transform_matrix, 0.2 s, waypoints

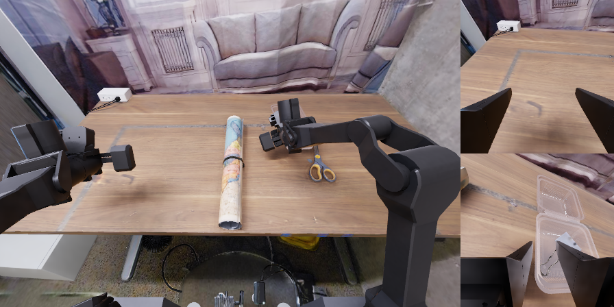R 552 -178 65, 77 -16 -61, 9 -93 36, 32. L 369 362 158, 84 10 -53, 11 -99 0, 86. Camera 6 22 541, 69 1 -73, 0 -100 -1
right matrix: 0.629 0.094 0.772 0.552 0.337 -0.927 -0.162 -0.178 0.701 0.362 -0.615 0.065; gripper: 0.032
left matrix: 0.529 0.113 0.841 0.369 0.060 -0.994 0.096 0.362 0.846 0.000 -0.533 0.158; gripper: 0.086

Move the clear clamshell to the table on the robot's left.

right matrix: 0.628 0.095 0.772 0.560 0.343 -0.925 -0.166 -0.180 0.698 0.369 -0.614 0.047
